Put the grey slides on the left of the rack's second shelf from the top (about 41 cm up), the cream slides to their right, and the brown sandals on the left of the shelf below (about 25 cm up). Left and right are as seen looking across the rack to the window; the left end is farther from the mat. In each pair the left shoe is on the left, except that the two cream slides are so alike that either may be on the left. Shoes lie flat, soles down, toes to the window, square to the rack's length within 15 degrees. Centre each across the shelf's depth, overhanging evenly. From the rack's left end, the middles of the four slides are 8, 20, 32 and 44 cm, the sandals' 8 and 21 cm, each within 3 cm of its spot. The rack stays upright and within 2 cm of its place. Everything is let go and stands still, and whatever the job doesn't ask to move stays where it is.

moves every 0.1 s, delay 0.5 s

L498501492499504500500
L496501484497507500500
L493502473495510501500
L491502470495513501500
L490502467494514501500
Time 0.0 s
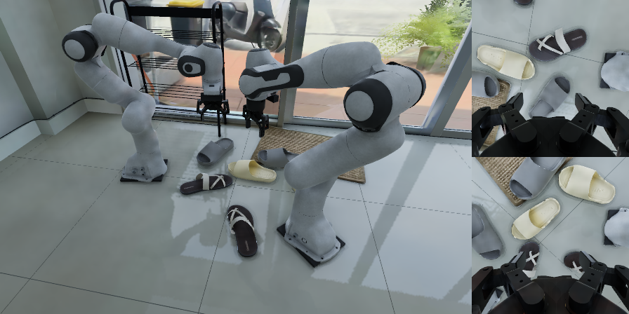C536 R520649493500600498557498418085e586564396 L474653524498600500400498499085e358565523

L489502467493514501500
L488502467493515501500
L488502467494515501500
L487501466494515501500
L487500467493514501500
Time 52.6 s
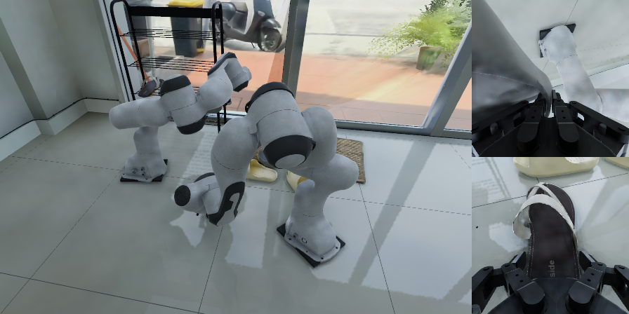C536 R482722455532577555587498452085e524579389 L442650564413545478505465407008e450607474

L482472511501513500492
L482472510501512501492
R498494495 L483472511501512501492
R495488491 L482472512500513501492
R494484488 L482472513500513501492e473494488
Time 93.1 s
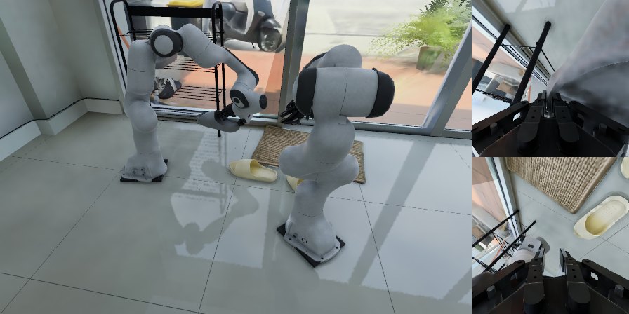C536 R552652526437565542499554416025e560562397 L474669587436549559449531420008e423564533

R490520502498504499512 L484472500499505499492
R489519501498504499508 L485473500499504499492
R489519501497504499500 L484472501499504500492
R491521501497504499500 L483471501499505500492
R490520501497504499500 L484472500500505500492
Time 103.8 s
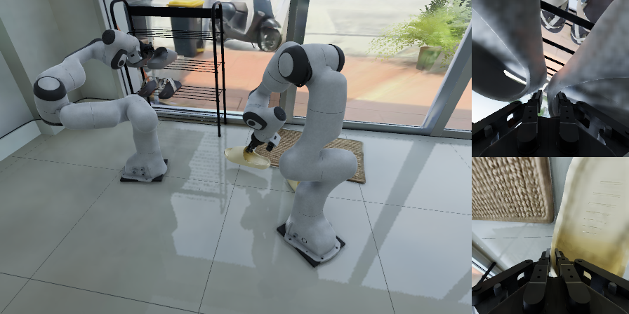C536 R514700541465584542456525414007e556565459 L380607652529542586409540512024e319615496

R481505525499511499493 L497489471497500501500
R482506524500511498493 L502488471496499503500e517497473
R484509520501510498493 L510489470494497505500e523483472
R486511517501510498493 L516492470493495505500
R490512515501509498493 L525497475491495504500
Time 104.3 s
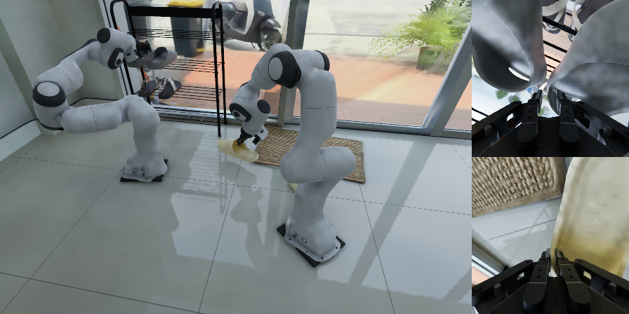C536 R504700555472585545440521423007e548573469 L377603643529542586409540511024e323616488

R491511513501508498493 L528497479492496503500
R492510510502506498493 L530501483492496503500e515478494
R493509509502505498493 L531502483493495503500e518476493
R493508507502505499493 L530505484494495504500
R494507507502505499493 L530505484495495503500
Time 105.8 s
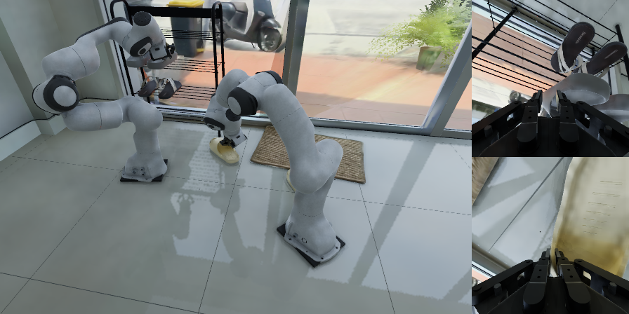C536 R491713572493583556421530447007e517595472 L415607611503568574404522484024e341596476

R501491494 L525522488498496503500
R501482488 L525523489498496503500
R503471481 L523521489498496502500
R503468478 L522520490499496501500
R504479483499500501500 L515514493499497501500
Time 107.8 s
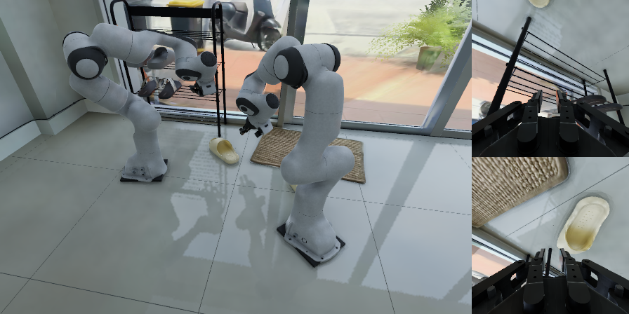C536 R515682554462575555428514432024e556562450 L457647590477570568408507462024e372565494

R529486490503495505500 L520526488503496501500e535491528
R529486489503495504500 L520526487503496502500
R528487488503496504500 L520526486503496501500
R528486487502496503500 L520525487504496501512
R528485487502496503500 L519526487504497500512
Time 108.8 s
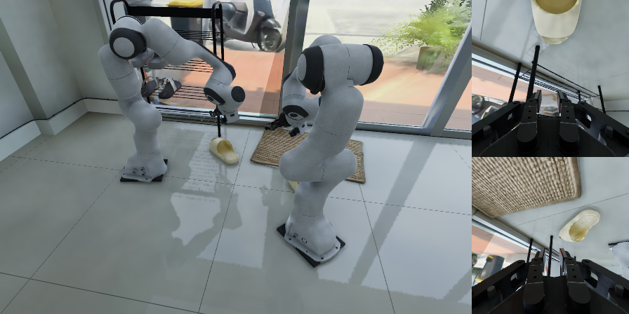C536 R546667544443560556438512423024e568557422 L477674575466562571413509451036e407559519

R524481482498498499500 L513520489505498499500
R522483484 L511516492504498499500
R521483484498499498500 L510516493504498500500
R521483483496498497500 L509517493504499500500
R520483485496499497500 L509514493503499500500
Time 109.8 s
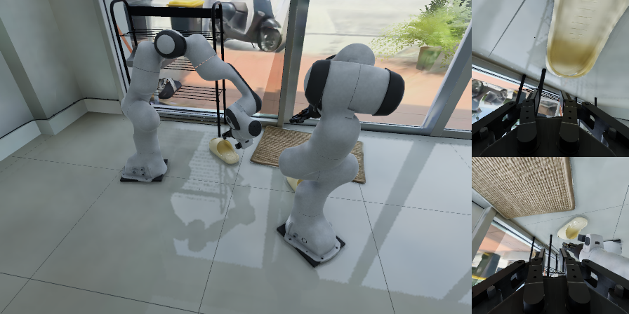C536 R570650529442563551442512419024e566562398 L490694565463553577417518448036e437572539

R508491492497501498500 L505509496
R504495495 L504509495502500500500
L504507497503500499500
L503507497
L502507496
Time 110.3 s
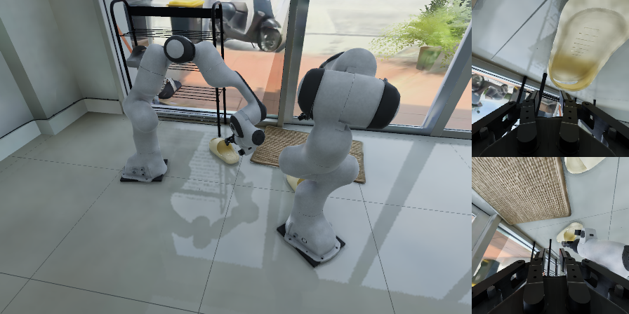C536 R576644523446569547442510419024e561565391 L493699563462548579418522447036e444577540

L502506497502499500500
L503505497
L503507496
L502507497502500500500
L501504499
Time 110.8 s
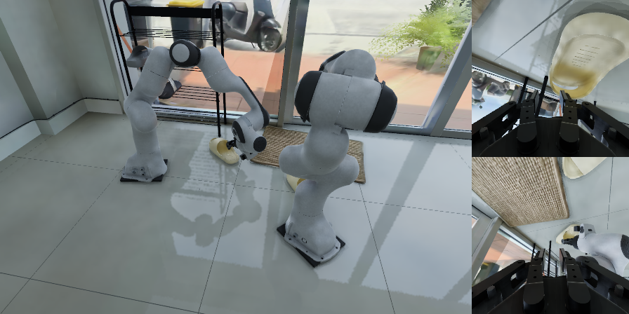C536 R577643522447570547442510419024e559565390 L495703562463546581418525448036e449582540

L500503498
hold
hold
hold
hold
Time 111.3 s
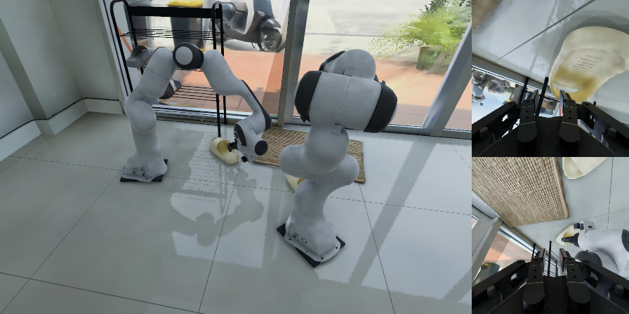C536 R577643522447570547442510419024e559565390 L496705561463543582418527449036e451584540

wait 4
R499505499499498498500 L497505506
R498511497497495495500 L495510513499499500500
R498518495495493493500 L493513518
R499520494495492492500 L494512518
R500523493494490490500 L494509515
R500526492493488489500 L494508513
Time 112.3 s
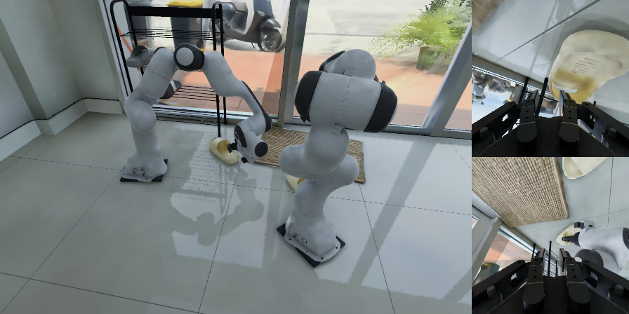C536 R577643522447571546443510419024e560565391 L496705561463543582418527449036e452585541

R501527491492488488540 L495507513
R502527491492488489540 L496507512
R502526490493488489540 L497506509
R501526491493488489540 L496505508
R502527490492488489539 L497504507
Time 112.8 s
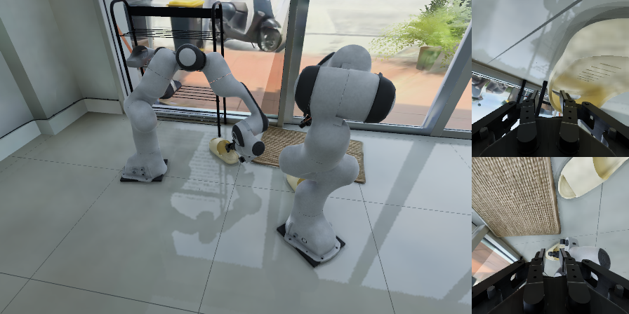C536 R576657518454585526462508408026e560562398 L492711570462544581419526448036e452586544

R502527490492487489530 L498503507
R503526490492487490521 L499502504500501499464
R502525491492488490512 L500501502500501499464
R502523490493489490500 L500501500500500499467
R503522491494489491500 L500500501500500500476
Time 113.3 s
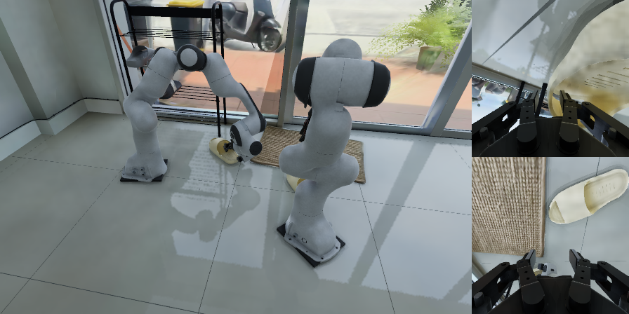C536 R576670513468594506483500401064e561559407 L490713574462544581419526448036e451587546

R503519491495490492500 L500500501500500500485
R503518493495492493500 L500500501500500500493
R502515494496493494500 L500496500500500500493
R502514494496494495500 L500491500500500500494
R502511495497495496500 L500484500
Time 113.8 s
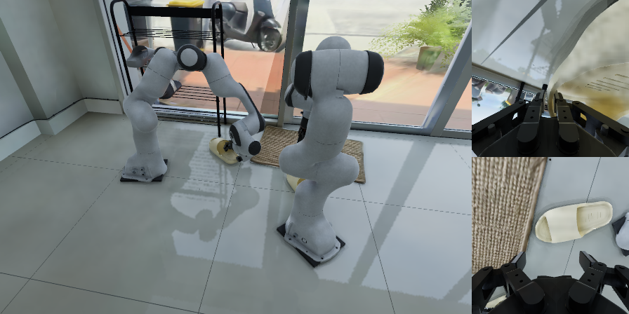C536 R576683507486598487506488401085e562557417 L490714575462544581419527448007e451586546

R502509496497495496500 L499482499
R502506497498497497500 L499487499
R502504498 L498491500
R502503498499499499500 L499492500
R501503498 L499490500
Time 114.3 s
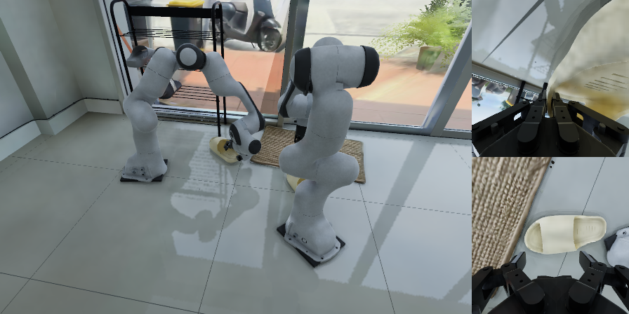C536 R576691504499597478519478404085e562557424 L490710575463544582419527448006e450584546

R500503498499499499500 L499490499
R501502498 L499492499
R502502498499499499500 L499494500
R502504498499498499500 L499496500
R501506497499497498500 L498498500
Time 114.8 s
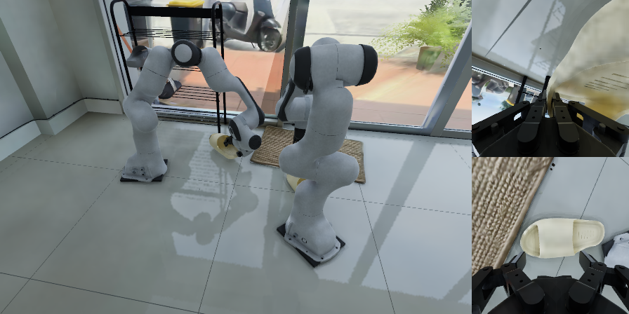C536 R576693503503597476521476405085e563557427 L490704575463544581419527448006e446581544

R501504498
R501501498
hold
hold
hold
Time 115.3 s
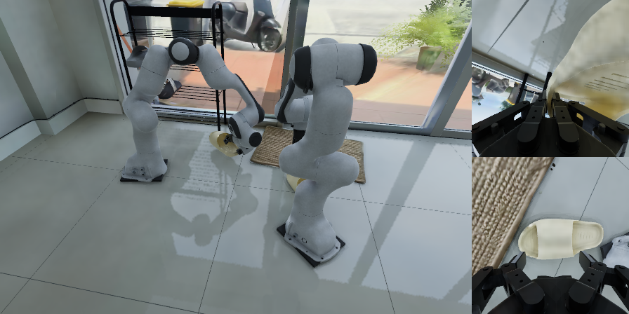C536 R577695502505597475524474406085e563557428 L490703575463544581419527448006e445579543

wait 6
R500508498 L498489501
R501515496 L495479502500501501494
R502519496 L493467502501502501494
R502517498 L493466500
R501511499 L495475500500501501494
R500509499 L495475501500501501494
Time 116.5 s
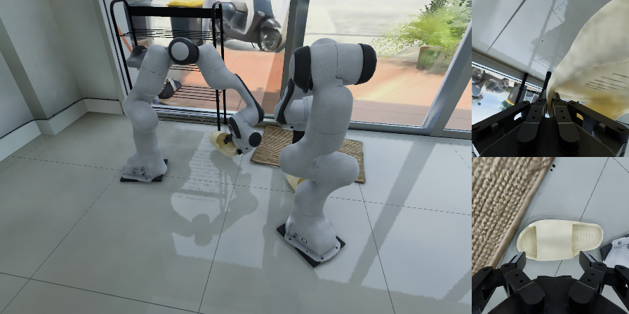C536 R577695502506596474524474407085e563557429 L489702575462544581419526448006e443577542

R501510499 L494472502501502501494
R501511499 L493466500502502501494
R501511499 L493465499501502501494
R501509499 L493468501501502501494
R501508499 L493469503
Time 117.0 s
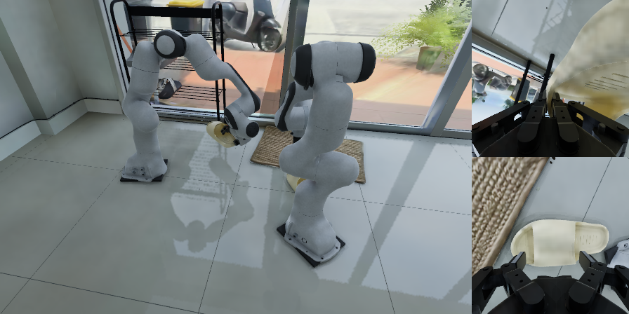C536 R577702500506596474524474407085e565557434 L486686576463542583417526450006e432568535

R501508499 L493468501501502501494
R501507500 L493467500
R501507500 L492468501501502501494
R500506500 L492468502501503500494
R500506500 L492468502501503500494
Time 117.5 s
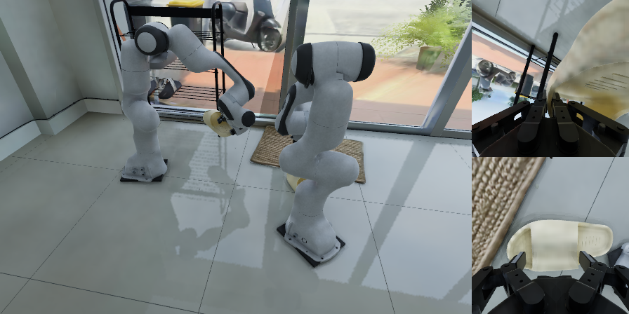C536 R578707499506596474524474407085e566558437 L483667577465539586415526454006e418561526

R501505500 L492468502500502500494
R501504500500500500460 L492468502500503501494
R500502500500500500460 L491469503500503501494
R500501501500500500460 L490469503501503500494e467503487
R500501501500500500460 L490468504500504500494e467504490
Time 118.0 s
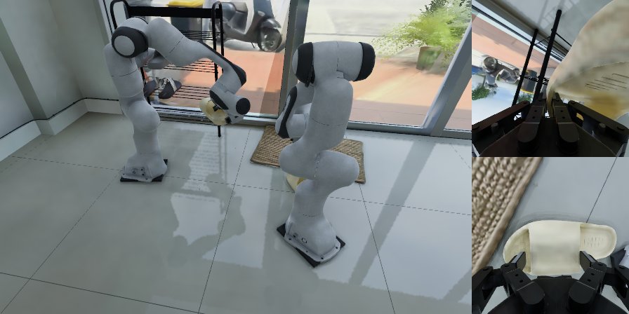C536 R578709498506596474524474407085e567558440 L478650578468536588413526458006e402558514

R500501501500500500460 L490469505500504500494
R500501501500500500460 L489469507501504500494
R500501501500500500460 L490470509500505500494
L490470510500505500494
L489470511500505500494
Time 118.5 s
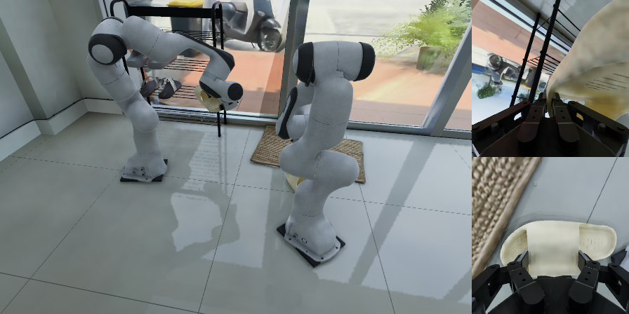C536 R578710498506596474524473407073e567558440 L473632579472534590411525463006e385560504

R500498500 L489474516500506500494
R500495500 L488477521499507500494
R500492500 L488480522499507500494
R499485499 L489483524498508500494
R499480498 L490488527497508500494
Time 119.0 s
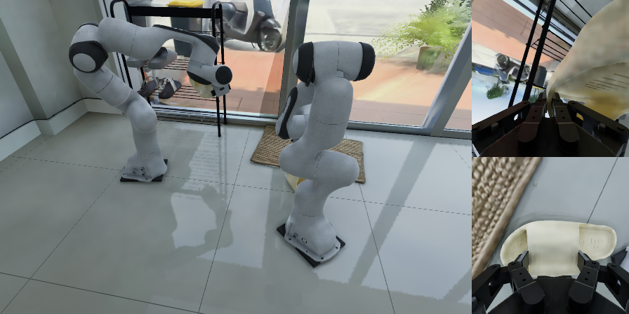C536 R578710498506596474524473407072e567558440 L466614584479533592408525470006e367565499

R500475498 L488493533497508499494
R500474498 L489494533497508499494
R500484498 L490497532497509499494
R499494498 L489498533497509499494
R499501498 L488500533498509499494
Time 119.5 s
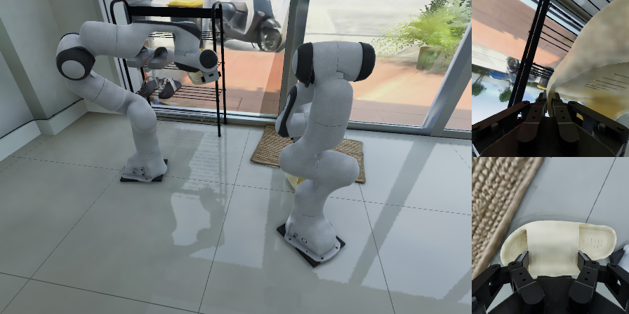C536 R578705498506597475524474406072e566558436 L460606596489536593405524479006e356570497

L488502533498508499494
L488503532498508499494
L488503531498509499494
L489503528499508499494
L490503525499507499494
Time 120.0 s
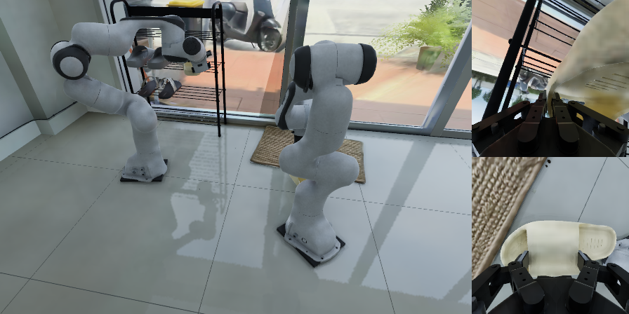C536 R578699498506596474524473407072e563557429 L453605614504542591403524493006e349574499

L492503521500506499494
L492502520500506499494
L492502517500505499494
L494502515500505499494
L495502512500504500494
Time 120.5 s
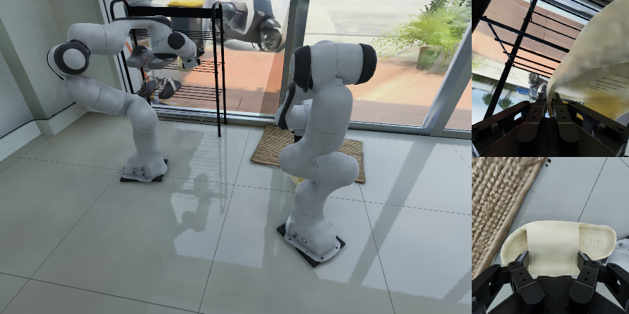C536 R578699498506596474524474407072e563557429 L447607628516544588403525505006e346575501

L495502511500503500494
L498500507
L499500506500502499494
L499501506500502500494
L498501506
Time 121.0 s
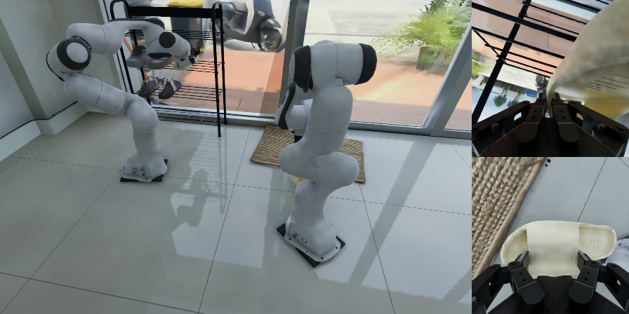C536 R578699498506596474524473407072e563557429 L443608636523544587404526512006e346574504

L499501506500502500494
L499500506500503499494
L499503505
L500504503
L503504500501500500518
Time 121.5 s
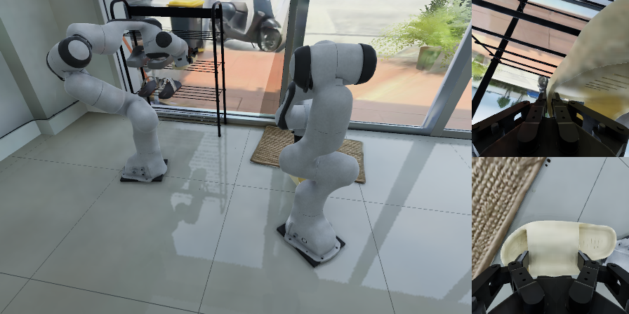C536 R578699498506596474524473407072e563557429 L441609638525544586405526514006e346574505

L502502501500500500518
L501501501500500500518
L501501501500500500509
hold
hold
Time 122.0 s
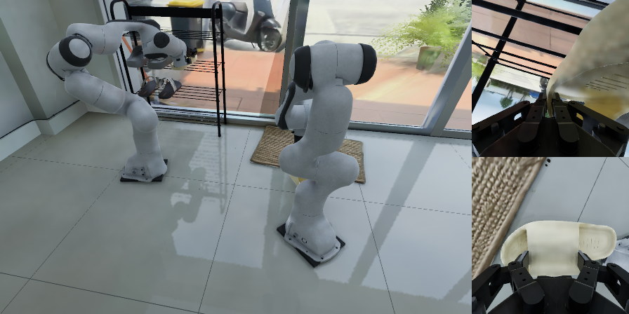C536 R578699498506596474524473407072e563557429 L441610639527544586405527516006e346574506

hold
hold
hold
R491500508
R483499515499501500490
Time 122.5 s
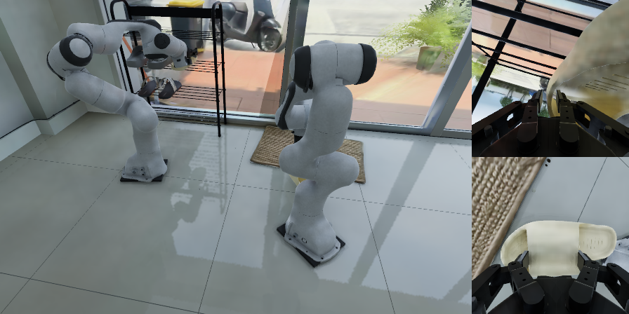C536 R578699498506596474524473407072e563557429 L441610639527544586405527516024e346574506

R475498523
R474498525499502500490
R474498525499503500490
R473499523
R474499524499502500490
R474498524
R474498523499502499490
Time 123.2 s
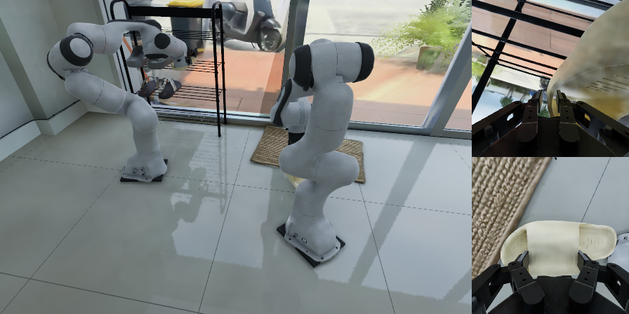C536 R570698506505596474522473406072e563558435 L441610639527544586405527516024e346573507

R474498523
R474500523500502500490
R474500524500503500490
R474500523
R473499523499502499490
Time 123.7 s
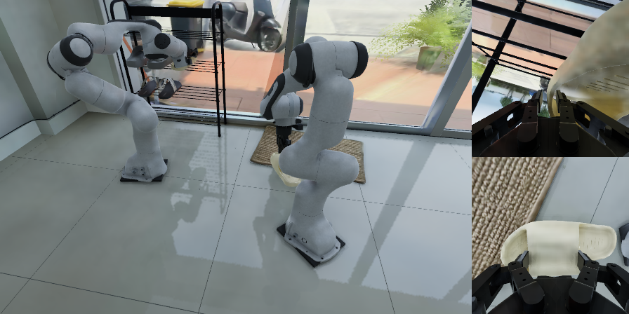C536 R556696518504596473519472406072e565559445 L441610639527544586405527516024e346573507

R474500523
R475501523500502500490
R474502523500503500490
R474503523
R473503523500502499490
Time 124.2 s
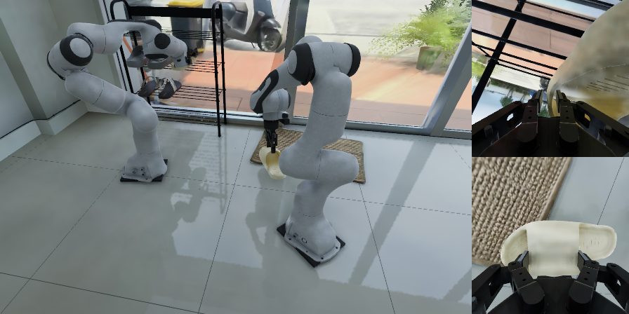C536 R540695532503596472515472405072e565564457 L441610639527544586405527516024e346573507

R473505523
R474506522500502499490
R475507522500503499490
R476509522500503500490
R476510521
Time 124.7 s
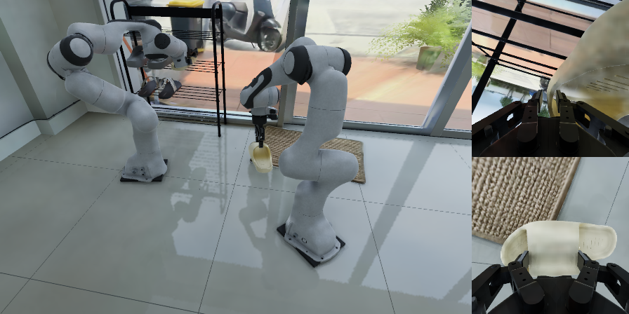C536 R526696543502596473511473404072e563569468 L441610639527544586405527516024e346573507

R479512518500502499490
R481513516
R485513513500502499490
R487513512
R490512510
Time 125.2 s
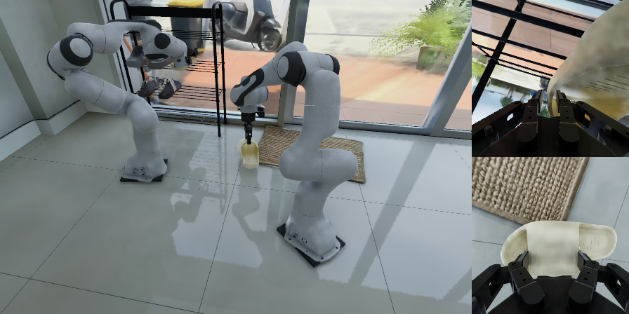C536 R513699554500596473507473404072e560577478 L441610639527544586405527516024e346573507

R490510509500501499490
R491509508 L497495491
R493509507 L495490481
R494509506500501499490 L491487472
R495508505 L489488471
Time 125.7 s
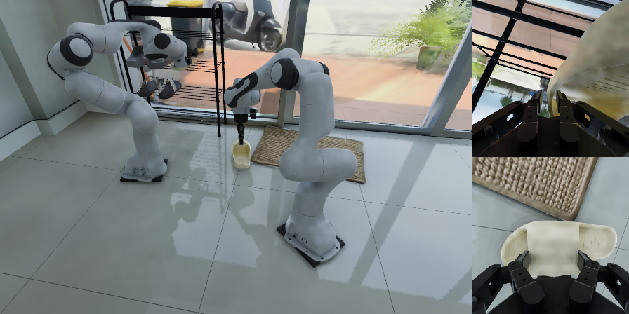C536 R506704559500596473505473404072e556584485 L441610639527544586405527516024e345574506

R496506505 L493490469499500502500
R496506504 L497491467499500503500
R498507503 L504498465499499504500
R500508502 L508503465499499505500
R501506501501501500514 L515511469498498506500
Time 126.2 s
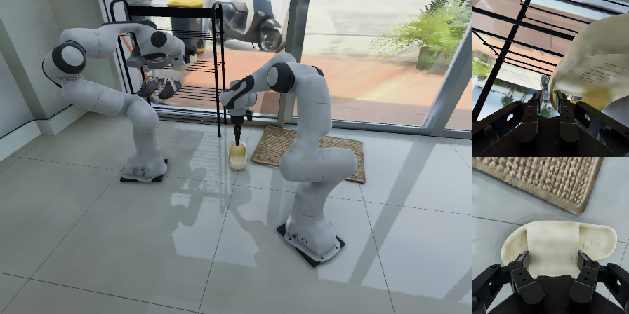C536 R502708563500596473503473404072e554588488 L439605631527543586405527517024e340581499

R501504502501501500513 L516513472498498506500
R501504500501500500513 L518519476498498506500
R501503500500500499507 L518521478499498506500
R501493503 L518524481499497506500
R501483506 L518524482499497505500e509484509
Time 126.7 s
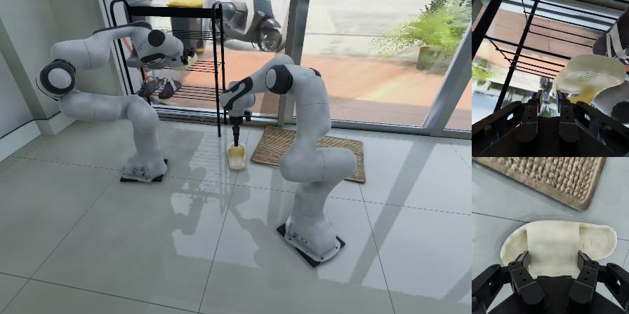C536 R501709564500596473503473404072e553590489 L441604614524546586403520516024e335590491

R501471507500500500500 L517524483498497505500e509484511
R502467506499500501500 L516523484499498504500
R503480503 L510514490499498503500
R508482499499501503500 L507514492500498503500
R512479494499501505500 L508516490500498503500
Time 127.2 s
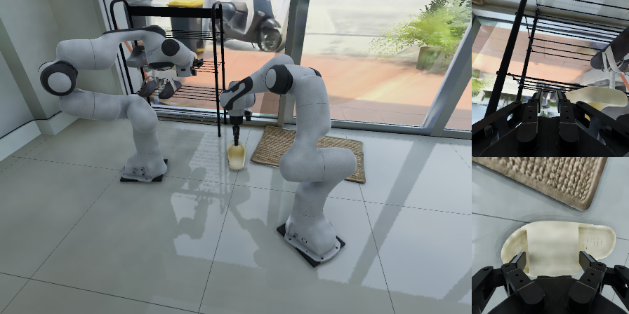C536 R501704565500597474502474404085e553589488 L452617602515550585401509512024e338586492

R514473494499501506500 L511518488500498503500
R516474489499501505500 L510519489499498503500
R517480485499501506500 L509517490499498503500e512486511
R518482486500501505500 L509517489500498503500e512487511
R520481486501502505500 L510518488500498503500
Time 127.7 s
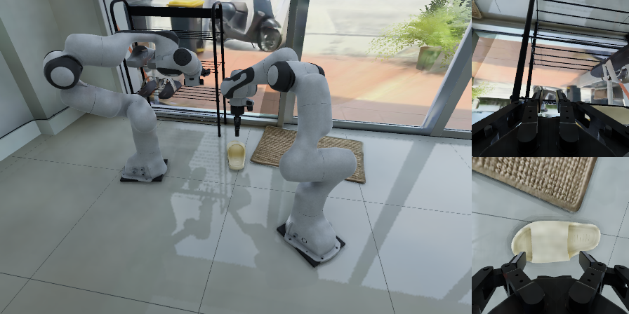C536 R503692566495596473502473404085e555584484 L457624597511551585401504510024e343580496

R518483483501502505500 L510518489501499503500
R519486483501501505500 L509518490500499503500
R519485484502501504500 L510521488500498503500
R517486484502502504500 L512524485500498504500
R515490486502502503500 L514528483501498504500
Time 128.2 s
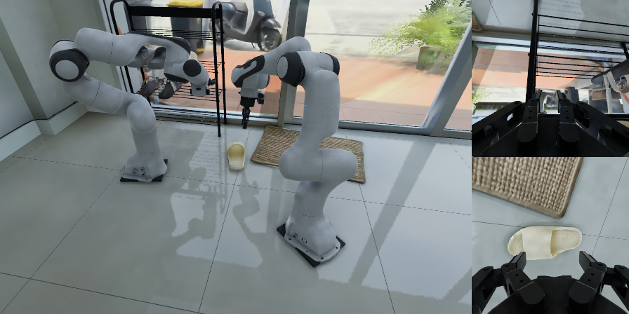C536 R512679560485595472503473404085e561573473 L463634591506552585400499508024e350573500

R513492489 L513527483501498504500
R509496493501501501500 L512526484501498504500
R508496493 L512526483500498504500
R509495493501501502500 L512527482501498504500
R507496494 L511527482501499503500
